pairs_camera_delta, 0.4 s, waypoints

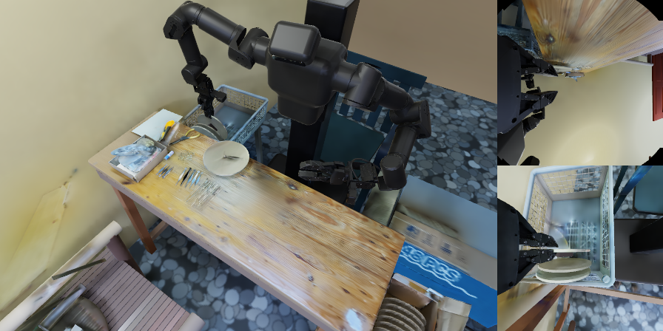R -216 -272 1732, 8 57 82, -49 74 -46, 7. L 202 17 1176, -99 -9 7, 1 -66 -75, 40. Camera 1343, 0 -66 -75

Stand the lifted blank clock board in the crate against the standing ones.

R: position x=+0 y=-2 z=+7 rotation rx=-0.5 ry=-1.1 rz=+0.3 grip=-7 | L: position x=+0 y=+0 z=+0 rotation rx=+0.2 ry=+0.2 rz=-0.9 grip=+1
